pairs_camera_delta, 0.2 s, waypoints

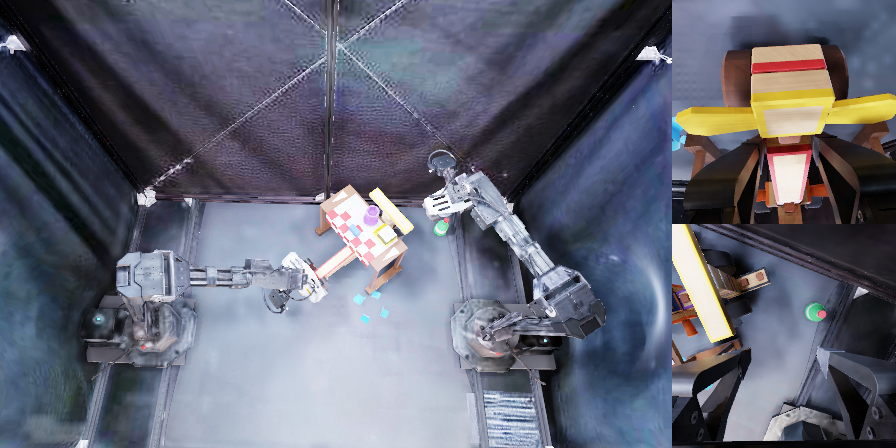R 286 -35 1142, -9 24 97, 94 -29 16, 60. L -48 150 1237, 36 8 93, -63 -72 30, 31. Camera 1245, 3 -42 -91

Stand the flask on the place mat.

R: position x=+51 y=+30 z=+52 rotation rx=+1.8 ry=+3.6 rz=+9.0 grip=+1 | L: position x=+0 y=+0 z=+0 rotation rx=+0.1 ry=+0.1 rz=+0.0 grip=-13
